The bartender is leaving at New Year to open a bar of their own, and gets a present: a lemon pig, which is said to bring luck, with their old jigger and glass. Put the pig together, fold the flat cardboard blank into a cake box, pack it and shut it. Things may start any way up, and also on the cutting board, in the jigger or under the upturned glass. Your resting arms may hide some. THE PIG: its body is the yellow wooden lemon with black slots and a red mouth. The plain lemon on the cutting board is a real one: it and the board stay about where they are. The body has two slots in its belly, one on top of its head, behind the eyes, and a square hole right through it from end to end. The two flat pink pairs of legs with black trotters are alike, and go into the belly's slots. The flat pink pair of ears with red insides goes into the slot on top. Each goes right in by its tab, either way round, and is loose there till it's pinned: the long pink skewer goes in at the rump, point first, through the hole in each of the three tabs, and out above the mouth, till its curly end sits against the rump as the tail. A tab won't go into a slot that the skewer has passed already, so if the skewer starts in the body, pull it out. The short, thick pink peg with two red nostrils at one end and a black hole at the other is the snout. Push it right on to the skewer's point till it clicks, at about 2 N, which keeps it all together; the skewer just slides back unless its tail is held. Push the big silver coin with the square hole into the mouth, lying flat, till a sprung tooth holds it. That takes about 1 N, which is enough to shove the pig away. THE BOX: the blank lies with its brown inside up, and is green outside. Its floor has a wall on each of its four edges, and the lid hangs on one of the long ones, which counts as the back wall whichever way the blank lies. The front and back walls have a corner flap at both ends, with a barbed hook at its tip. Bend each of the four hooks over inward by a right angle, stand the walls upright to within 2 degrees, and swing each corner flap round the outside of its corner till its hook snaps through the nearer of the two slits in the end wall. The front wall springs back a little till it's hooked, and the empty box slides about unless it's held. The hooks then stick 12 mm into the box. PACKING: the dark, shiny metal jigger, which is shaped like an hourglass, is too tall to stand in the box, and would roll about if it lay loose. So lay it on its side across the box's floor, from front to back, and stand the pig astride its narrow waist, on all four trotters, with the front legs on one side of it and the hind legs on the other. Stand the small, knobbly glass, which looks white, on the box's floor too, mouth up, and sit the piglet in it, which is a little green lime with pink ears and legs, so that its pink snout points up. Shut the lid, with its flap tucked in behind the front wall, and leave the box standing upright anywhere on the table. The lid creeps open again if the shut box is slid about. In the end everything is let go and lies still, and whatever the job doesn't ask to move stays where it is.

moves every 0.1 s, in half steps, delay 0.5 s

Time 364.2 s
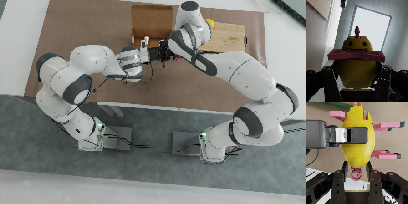C575 R535744380498600490598503518040e595658283 L538745394598498520493403525059e419665316

R491560414518468510500 L476506500497496515490
R486580421522462510500 L449512497491494530490
R487586423524460511495 L429512490485492540490
R487584426524458511494 L418500482480492544490
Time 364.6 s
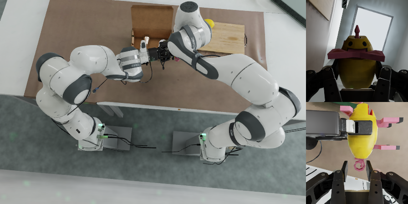C575 R534739376498600493598503520040e596658278 L538747394598499520494403525059e419665316

R489580427524458514493 L416498474480490544490
R489576427525458512500 L419504466480490544490
R490574430525458512500 L425514461480490544490
R490574430525458512500 L430524457480490544490
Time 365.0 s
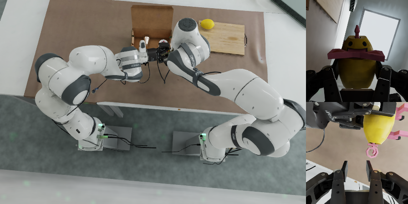C575 R528745367494600504593504536039e600658268 L535751394597510522504404527059e417664314

R503554446516470508500 L434530455478490546490
R516534462507484505500 L438534453480490547490
R524514480 L440536449481490545490
R522504489 L443534449481490543490
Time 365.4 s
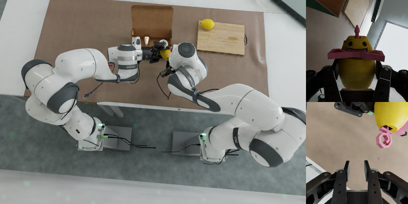C575 R521756359486598516582503557032e604659261 L523753393590537524527411537059e409661306

R520504489 L457524456485492529490
R521506490 L454526457484490530490
R521506490 L448532455485490536490
R519504494 L444540454482488544490
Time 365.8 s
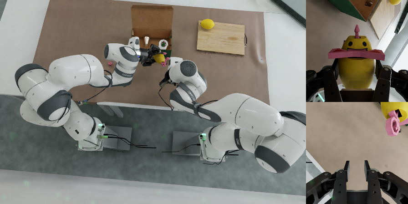C575 R518763353479595523573499569032e608660257 L513759388576562523547425546059e405659301

R515500496 L443544452480488547490
R508498498 L449546453479486549490
L458546459478486550490
L482546466478486550490
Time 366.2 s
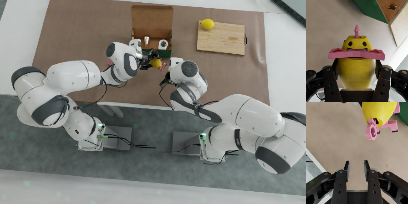C575 R519763352478595523572500569032e608660257 L507763382561577520559439553059e402659297

L506544473479486549490
L520530489485490533490
L536532498484492528490
R498500503 L539536503483492525490
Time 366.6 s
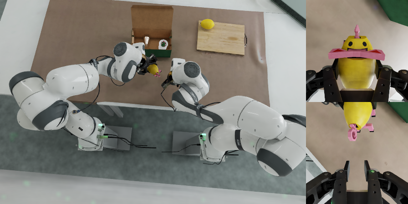C575 R521764351478595522572501569032e610661255 L501771375540591514569460560059e403659293

R496500502 L538536504483492525490
R496500502 L540532505484492523490
R496500502 L534524506488494518490
R496500502 L526516508490494510490
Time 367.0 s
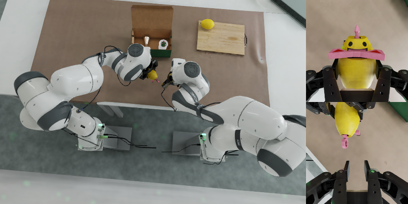C575 R521764351478595522572501569032e610661255 L499776368517598510573481566059e407659294

R496500502 L517508507493496507490
R496500502 L510504507495496504490
R496500502 L505502506495496504490
L505506506495496504490
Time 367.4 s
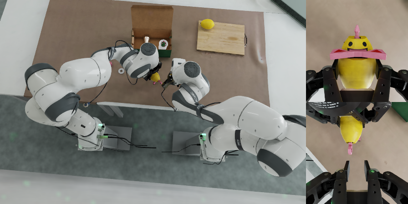C575 R521764351478595522572501569032e610661255 L502780367506600505573493568059e412660302

L507514505
L507518505
R499504502 L506522502
R499504502 L506524502
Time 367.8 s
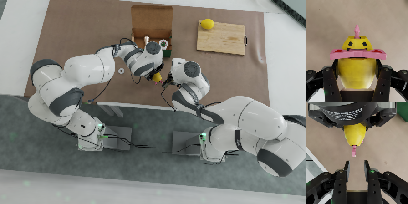C575 R521763351478595522572501569032e610661255 L504781368503600503573496569059e415661306

R497504501 L508520503
L508516503
L509510504
L509506504
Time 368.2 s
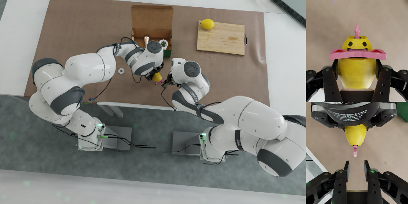C575 R521763351478595522572501569032e610661255 L504782368502600502572498569059e415662308

L509504504
L509504504
L507504505
L505504503
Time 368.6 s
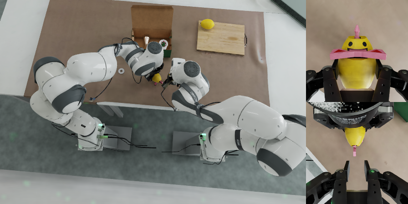C575 R521764351478595522572501569032e610661255 L504785368501600501572499569059e416662309

L503504502
hold
hold
hold
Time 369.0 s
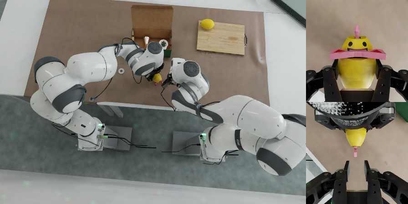C575 R521764351478595522572501569032e609661255 L504785368501600501572498570059e416662309

hold
hold
L498498499500500500521
L498498499500500500521
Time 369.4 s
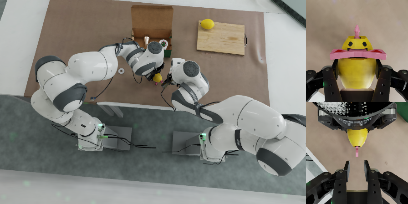C575 R521764351478595522572501569032e609661255 L505786369502600501572498570059e417663310

L498498499500500500521
L498498499500500500515
L497500498
L497502498
L497502498
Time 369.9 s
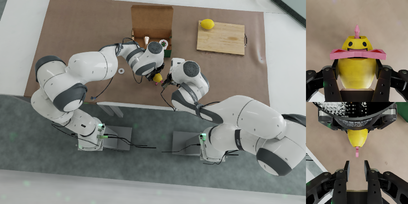C575 R521764351478595522572501569032e609661255 L505786368502600501572498570062e417663310

L497502498
L497502498
L497502498
L497502498
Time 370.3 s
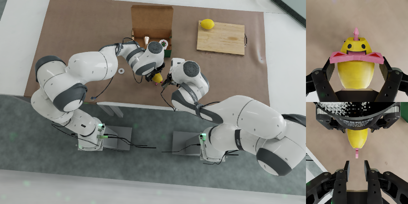C575 R521764351478595522572501569032e609661255 L505785369502600501572498570080e417663310

L497502498
L497472498
L497442498
L497436498
L497412498
L499400494
L498416492
L500442493
L500468493
L474474499501504503470
L448466508504504508470
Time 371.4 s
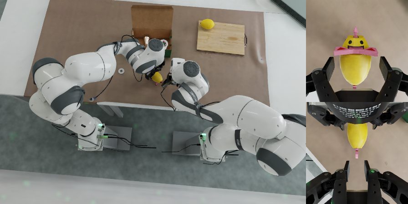C575 R521764351478595522572501569032e609661255 L505778369501600502571498570080e415662307

L428456516511504512471
L408456525516504516486
L395462525519506518500
L392472523519506518500
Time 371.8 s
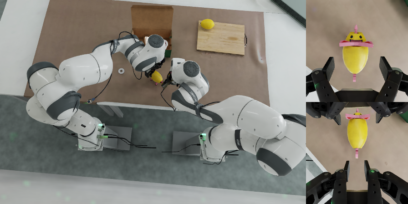C575 R521764351478595522572501569032e609661255 L504770369500600503570497571080e413661303

L388482523518504517500
L387486524518504517500
L388488525518504517500
R498514503 L388490525518506517500
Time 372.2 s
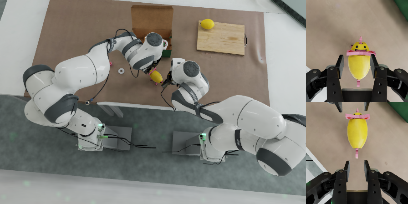C575 R521764351478595522572501569032e609661255 L497766373494600508570499571050e410660299

R495528507 L389490524518506517500
R493540510 L392490523518506517500
R489550512 L394494524519506518500
R485556514 L395498525520506516500
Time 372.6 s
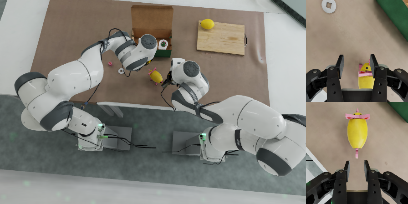C575 R521764351478595522572501569032e609661255 L483764377485598516570499571050e407659292

R483556515498502499500 L398502525520506516500
R483552515 L402512523520506516500
R484548513 L405522522522504517500
R487544513 L409528520523504516500
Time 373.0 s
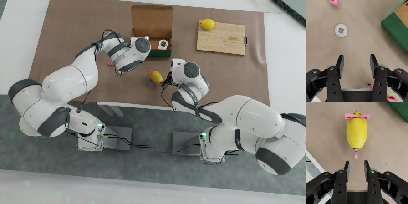C575 R521766352478595523572500569032e608660257 L468764382476594524570500571050e404659286

R489540512 L421544516522502517500
R489536512 L432558511522502517500
R490534510 L443564509522502517500
R492526509 L456578508519504515500
